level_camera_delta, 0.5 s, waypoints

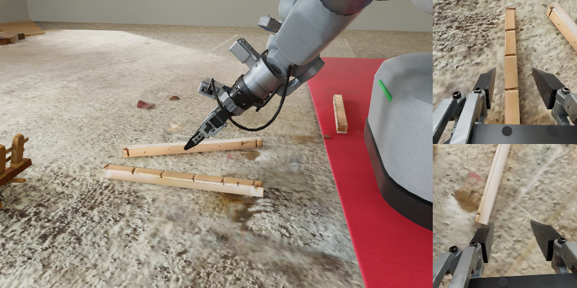R 109 324 1108, -39 91 -13, -49 -8 87, 50. L -55 322 806, -69 71 17, 23 0 97, 48. Camera 420, 0 37 93, 100 0 0

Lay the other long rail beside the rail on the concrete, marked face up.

R360492412483536519501 L500500500500500500501
